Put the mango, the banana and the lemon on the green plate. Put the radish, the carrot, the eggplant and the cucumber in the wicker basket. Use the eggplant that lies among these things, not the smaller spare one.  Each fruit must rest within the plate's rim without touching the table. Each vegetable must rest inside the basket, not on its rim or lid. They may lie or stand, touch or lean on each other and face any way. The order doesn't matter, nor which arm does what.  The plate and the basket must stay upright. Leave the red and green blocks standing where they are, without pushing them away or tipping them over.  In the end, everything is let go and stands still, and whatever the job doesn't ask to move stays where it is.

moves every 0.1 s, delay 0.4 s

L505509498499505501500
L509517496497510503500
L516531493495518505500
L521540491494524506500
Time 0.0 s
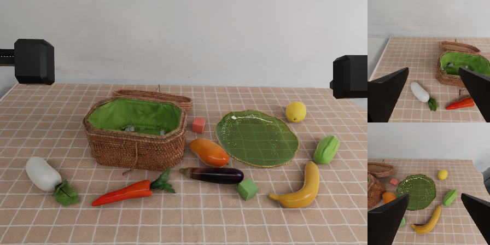C540 R579551342498564577600499503086 L430549341497563578600501503085

L525546489493526507500
L526545488493526507500
L525544488494526507484
L525545488494526507484
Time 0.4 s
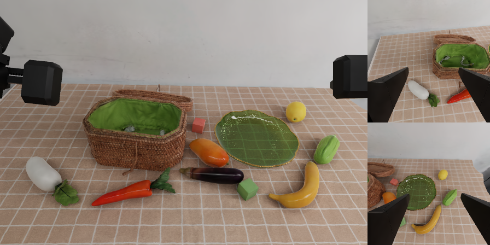C540 R579551342498564577600499503086 L435558339508567574599505486085

L526546489494526507478
L526545489494526506491
L525546488494526505490
L524546487495526506508
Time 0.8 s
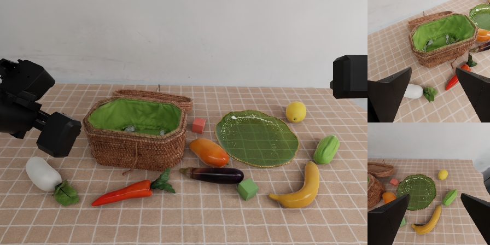C540 R579551342498564577600499503086 L445575334526575561586510451068

L523543488495524506500
L521540489495522505500
L516530492497516503500
L511521495498512502500
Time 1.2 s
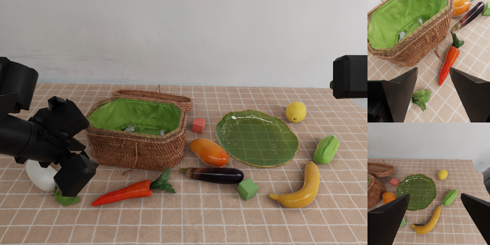C540 R579551342498564577600499503086 L455594329540581542562510422053

L505509498499505501500
L501502500
hold
hold
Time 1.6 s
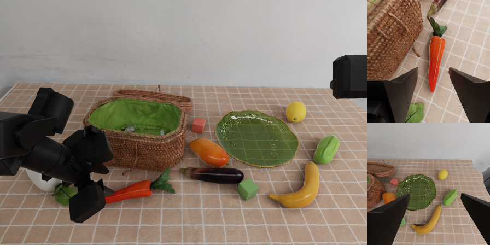C540 R579551342498564577600499503086 L463608325545586526538508408052

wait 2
L504508502
L508517503
L510524503
L509525504
L507520504
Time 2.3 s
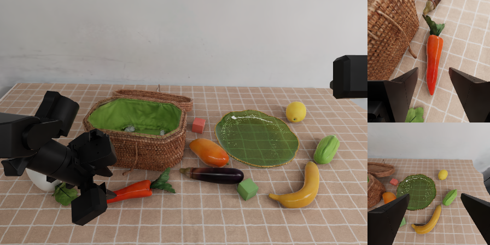C540 R579551342498564577600499503086 L464610325545586524536508407052

L505515503
L502508501500501500468
L501503500500501500468
L500501500500501500481
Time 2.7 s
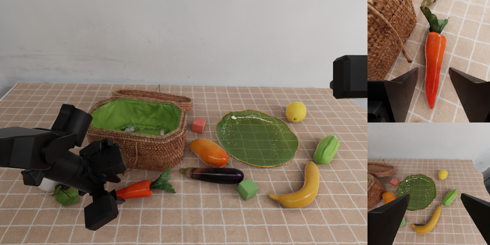C540 R579551342498564577600500503086 L467618326545586524536508407052

hold
hold
hold
L500501499500500500506
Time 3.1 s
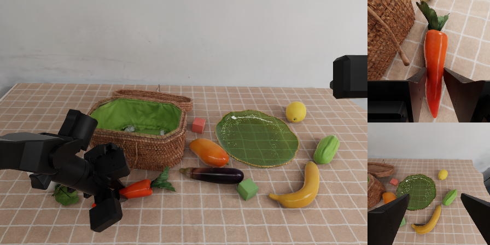C540 R579551342498564577600500503086 L468621327545586524535508407024

hold
hold
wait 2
L500489497499501500500
L501477496500503501500
